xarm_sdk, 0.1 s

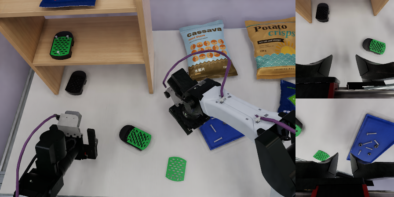R 290 -89 52, 14 11 -98, 60 -80 0, 41. L 234 269 88, 81 -9 -58, -11 -99 0, 82. Camera -14 -12 852, 46 9 -88, 4 -100 -8
right.set_servo_cartesian([289.5, -89.1, 52.5, 179.9, -10.1, 37.2])
right.set_gripper_position(398)
left.set_servo_cartesian([234.4, 269.2, 87.9, 179.8, -54.7, -6.2])
left.set_gripper_position(794)

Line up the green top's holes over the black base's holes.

right.set_servo_cartesian([285.6, -46.3, 67.6, 180.1, -20.8, 43.3])
right.set_gripper_position(484)
left.set_servo_cartesian([234.4, 269.3, 87.7, 179.9, -54.7, -6.2])
